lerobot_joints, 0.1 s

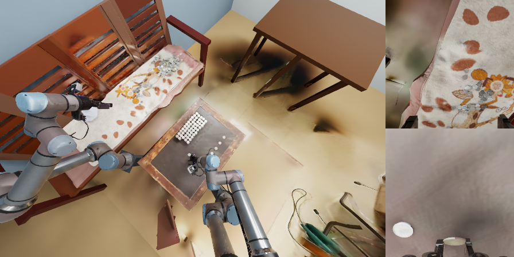R joints 116 -97 137 -129 -60 -90, 196 -86 36, -23 44 -87, -90 -44 2, 24. L joints 72 -127 113 -102 -81 -16, 370 539 352, 48 1 -87, -1 100 1, 88. Camera 250 -94 989, 23 9 -97, 34 -94 0
{"right_j1.pos": 115.6, "right_j2.pos": -96.7, "right_j3.pos": 136.9, "right_j4.pos": -129.0, "right_j5.pos": -60.4, "right_j6.pos": -90.0, "right_grip.pos": 28, "left_j1.pos": 72.1, "left_j2.pos": -127.0, "left_j3.pos": 112.6, "left_j4.pos": -102.4, "left_j5.pos": -80.6, "left_j6.pos": -15.7, "left_grip.pos": 100}

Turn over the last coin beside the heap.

{"right_j1.pos": 127.8, "right_j2.pos": -94.5, "right_j3.pos": 130.4, "right_j4.pos": -128.2, "right_j5.pos": -78.2, "right_j6.pos": -77.3, "right_grip.pos": 15, "left_j1.pos": 72.1, "left_j2.pos": -127.0, "left_j3.pos": 112.6, "left_j4.pos": -102.4, "left_j5.pos": -80.6, "left_j6.pos": -15.7, "left_grip.pos": 100}
